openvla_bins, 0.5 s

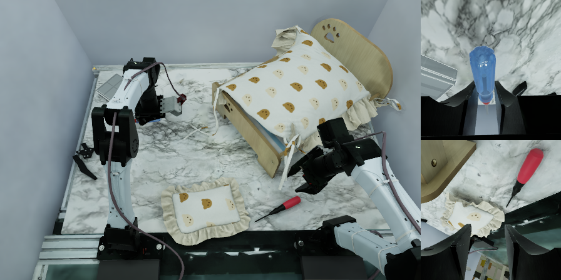R 251 121 857, -27 31 91, 59 80 -10, 46. L -243 -75 1063, -2 52 86, 6 86 -51, 21. Camera 957, -2 -50 -87

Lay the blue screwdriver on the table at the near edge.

109 103 109 154 88 119 130 167 145 101 116 141 84 0
